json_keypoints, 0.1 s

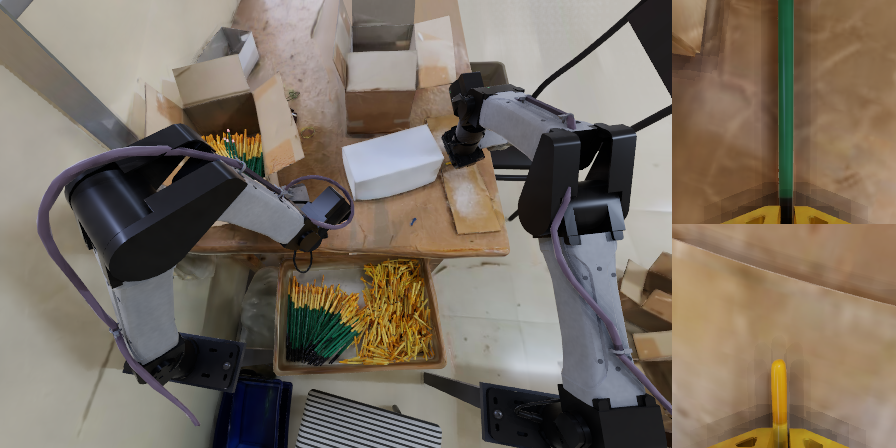R 552 -204 19, 23 -12 -97, -89 -42 -17, 4. L 322 176 14, 47 33 -82, 43 -89 -11, 3. Camera 54 -3 653, 40 13 -91, 15 -99 -8
{"right": {"points": [524.4, -189.6, 134.5, 563.2, -198.7, 20.6, 541.7, -208.7, 16.7]}, "left": {"points": [265.6, 136.8, 112.3, 326.7, 166.1, 12.6, 316.7, 186.8, 15.3]}}

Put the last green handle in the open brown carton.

{"right": {"points": [477.3, -214.3, 187.3, 517.2, -213.0, 73.7, 501.5, -224.7, 69.8]}, "left": {"points": [250.0, 98.5, 163.1, 320.0, 124.1, 68.6, 311.1, 142.0, 69.0]}}
